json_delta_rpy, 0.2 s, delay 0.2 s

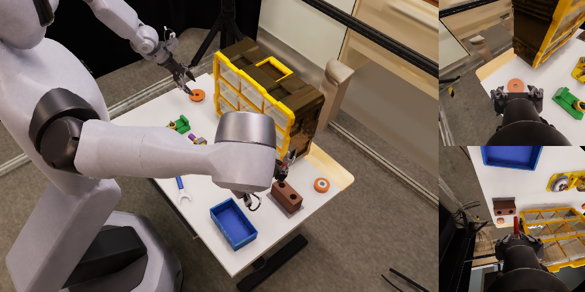R 515 -311 187, 71 16 -68, -8 99 15, 18. L 573 279 55, 44 -37 -82, -64 -77 0, 87. Camera -55 -728 1128, 38 50 -78, 79 -61 0

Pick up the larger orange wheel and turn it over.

{"right": {"position": {"x": 1.1, "y": -1.2, "z": -7.0}, "rotation": {"roll": -2.1, "pitch": -3.5, "yaw": 3.2}, "grip": 0.00}, "left": {"grip": 0.98}}
